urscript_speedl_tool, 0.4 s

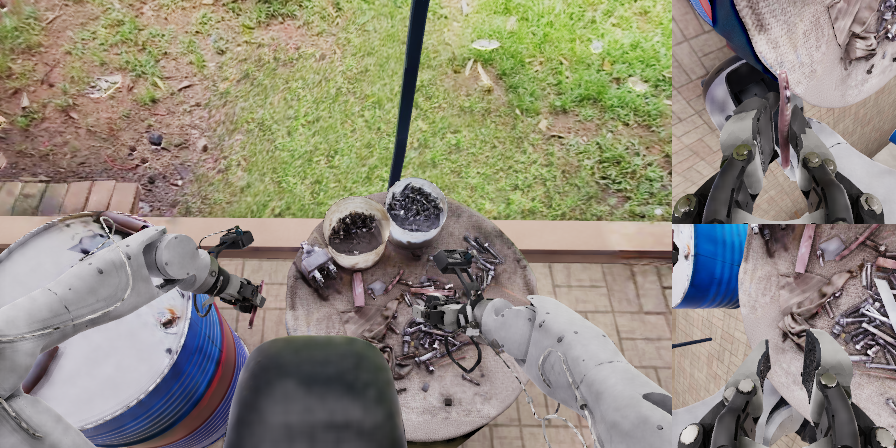R 155 939 298, -59 72 37, 81 52 27, 27. L -173 997 337, 54 84 -4, 82 -53 -22, 7. Camera 1136, -1 89 46, 100 1 0

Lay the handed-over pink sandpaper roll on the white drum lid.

speedl(in_tool([0.019, 0.222, -0.139, -0.16, 0.08, -0.53]), a=5) # right
rq_move(197) # right
speedl(in_tool([-0.105, -0.221, -0.102, 0.56, -0.13, 0.53]), a=5) # left
rq_move(255) # left
